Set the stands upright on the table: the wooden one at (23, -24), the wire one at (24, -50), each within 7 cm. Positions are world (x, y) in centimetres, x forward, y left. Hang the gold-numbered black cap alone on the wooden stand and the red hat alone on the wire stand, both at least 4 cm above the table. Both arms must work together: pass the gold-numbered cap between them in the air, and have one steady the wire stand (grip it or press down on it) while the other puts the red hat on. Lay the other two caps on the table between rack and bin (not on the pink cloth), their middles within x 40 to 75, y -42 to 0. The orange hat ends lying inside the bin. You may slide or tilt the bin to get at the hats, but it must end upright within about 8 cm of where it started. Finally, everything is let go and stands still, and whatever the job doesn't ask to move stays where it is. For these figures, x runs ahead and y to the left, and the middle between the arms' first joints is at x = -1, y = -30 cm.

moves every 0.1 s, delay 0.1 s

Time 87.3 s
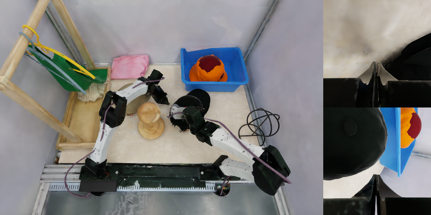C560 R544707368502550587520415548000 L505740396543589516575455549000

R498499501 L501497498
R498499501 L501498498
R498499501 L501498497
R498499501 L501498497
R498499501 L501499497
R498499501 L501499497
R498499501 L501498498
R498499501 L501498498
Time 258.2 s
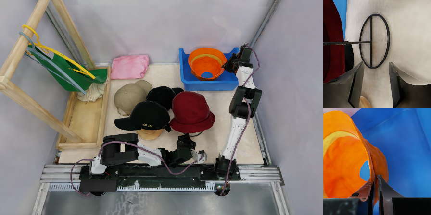C560 R595718453491561579583548472005 L534733336566536566513581443039

R490507499500496501495
R491507499500497501495
R492507498
R492507498
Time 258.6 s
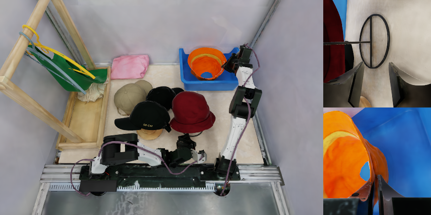C560 R595718453489560579584549475005 L534733336566536566513581443039

R492506497
R492506497
R492506497
R492506497497499501495
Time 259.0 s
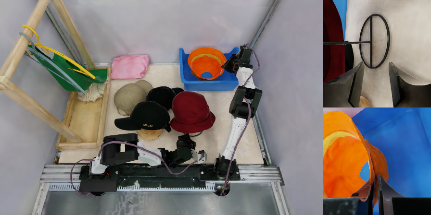C560 R595718453489559580584549476005 L534733336566536566513581443039

R492506497497499501495
R492506498497499500495
R492506497497499500495
R492506497497499500495
R493506497497499501495
R493506497497499501495
R493506497497499500495
R494506497
R496506497
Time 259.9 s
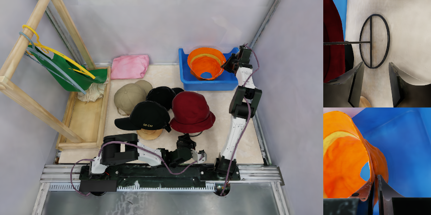C560 R594718453488559580584549476005 L534733336566536566513581443039

R499506497497501501495
R502506496497501501495
R505505496497502500495
R505505496497501500495
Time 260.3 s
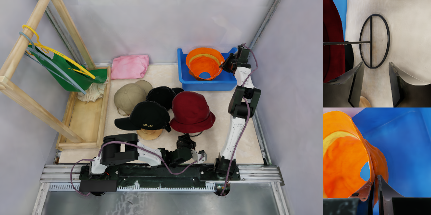C560 R592718454487559580584549477005 L534733336566536566513581443039

R505505496
R505505496
R505505497
R504504497
R504504497
R504504499
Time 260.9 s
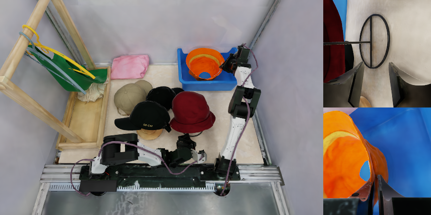C560 R592718453487561579584549476005 L534733336566536566513581443039

R504503499
R504503499
R504503499
R503503499
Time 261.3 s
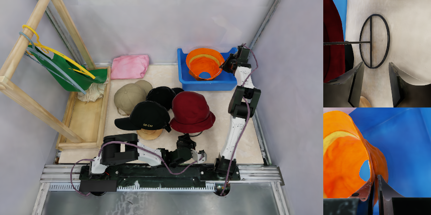C560 R592719453487561578584549476005 L534733336566536566513581443039

R503503499
R501503500
R501503500
R500503500
R500502500
R500502500500500500533
R501502500500500500533
R500502500500500500529
R496495505503501501500
R497481509507501500500
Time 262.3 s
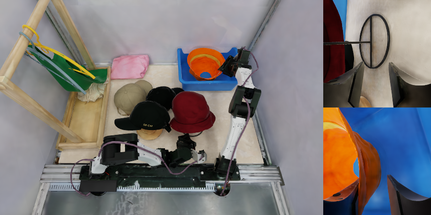C560 R593725450487566574584547473037 L534733336566536566513581443039

R498473512509501500500
R498474511509501500500
R499475510508501500500
R502477508507502500500
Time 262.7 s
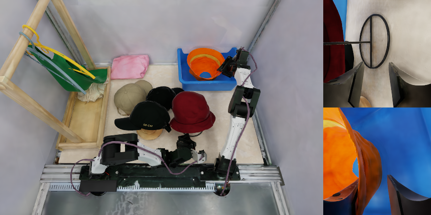C560 R592725451486565574584547474038 L534733336566536566513581443039

R504478505506502500500
R504480503504501500500
R503483501503501499500
R503489501
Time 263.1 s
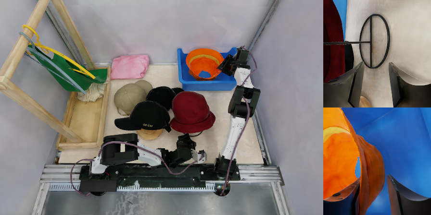C560 R592722452487562577584549475038 L534733336566536566513581443039

R503495501
R503501500
R503503500
R502503500
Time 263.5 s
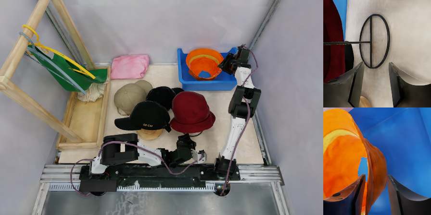C560 R592719452487561578584549476038 L534733336566536566513581443039

R502503500
R501502500
R501502500
R500502500
R500503500
R500504499
R500505499
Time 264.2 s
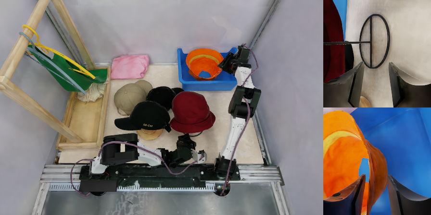C560 R592718453487560579584549476038 L534733336566536566513581443039

R500492494
R501478489
R501464484499500501505
R502449480500500500505
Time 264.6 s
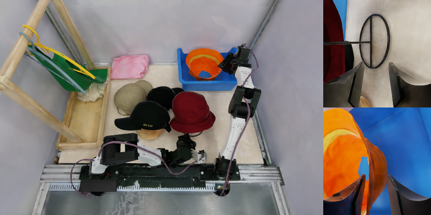C560 R592719452487562578584549475038 L534733336566536566513581443039

R503437471502500500514
R504433463503500499511
R503439452502499499525
R500452445500499500518
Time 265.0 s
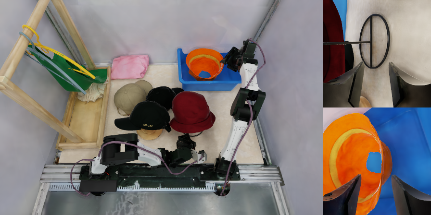C560 R593701445489560579583549475054 L534733336566536566513581443039

R498477458498498501513
R496496475497497501500
R496510489496496501500
R495519493495496501500
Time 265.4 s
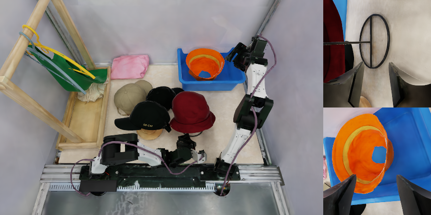C560 R594687435490558581583549475069 L534733336566536566513581443039

R495518494495496501500
R496517495496497501500
R497515496496497501500
R498512498497498500500
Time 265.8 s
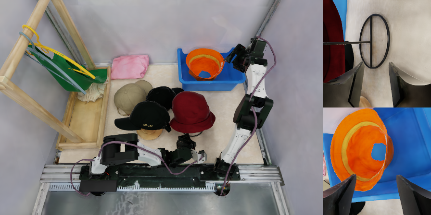C560 R593690433488560579583549475069 L534733336566536566513581443039

R499506500
R500505501
R500504501
R501504501
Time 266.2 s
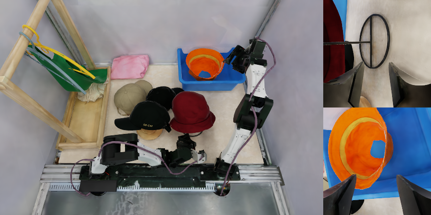C560 R593691433487561578584549476069 L534733336566536566513581443039

R500504501
R500503501
hold
hold
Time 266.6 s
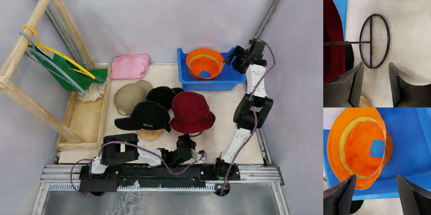C560 R593692433487561578584549476069 L534733336566536566513581443039

hold
hold
hold
hold
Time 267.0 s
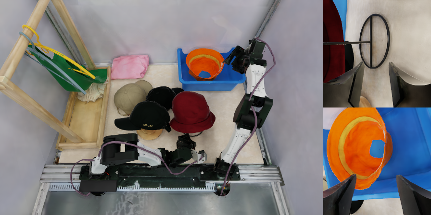C560 R593692433487561578584549476069 L534733336566536566513581443039

hold
hold
hold
hold
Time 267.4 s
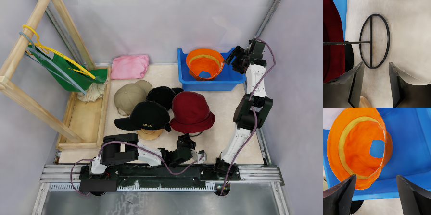C560 R593692433487561578584549476069 L534733336566536566513581443039

hold
hold
hold
hold
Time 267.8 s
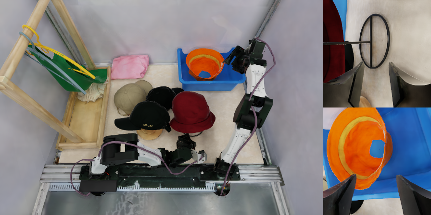C560 R593692433487561578584549476069 L534733336566536566513581443039

done
